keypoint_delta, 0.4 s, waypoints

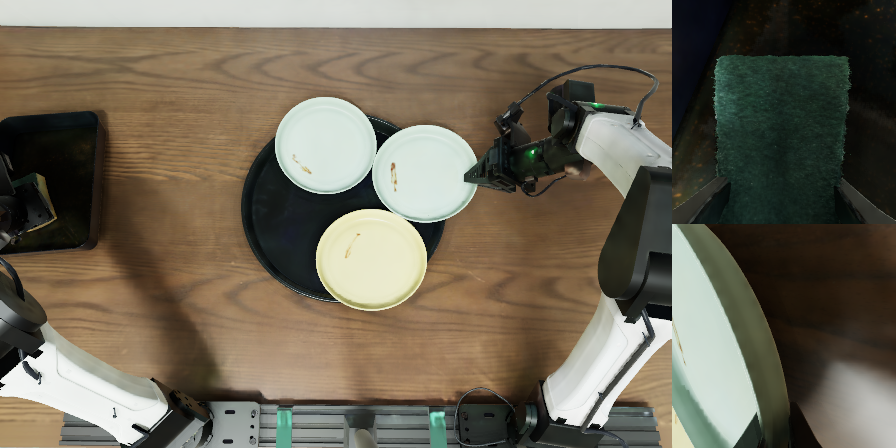R 239 747 342, -62 78 10, 78 63 -4, 9. L -535 761 290, -22 87 43, 89 0 45, 43. Camera 788, 0 95 32, 100 0 0

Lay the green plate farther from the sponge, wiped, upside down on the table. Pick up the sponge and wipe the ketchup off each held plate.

R502480501510507500495495501 L511445480462501481539501520
